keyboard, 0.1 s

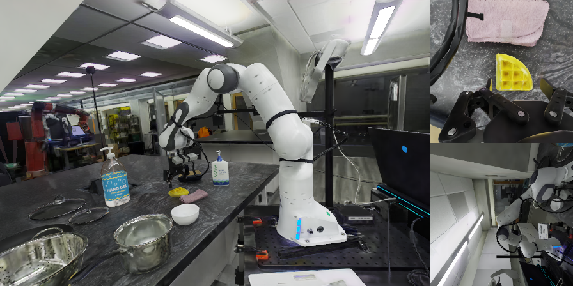R -232 386 1095, 0 100 -1, -74 0 -68, 89. Camera 443, -1 15 99, 100 8 0

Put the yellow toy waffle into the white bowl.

> w1 x1
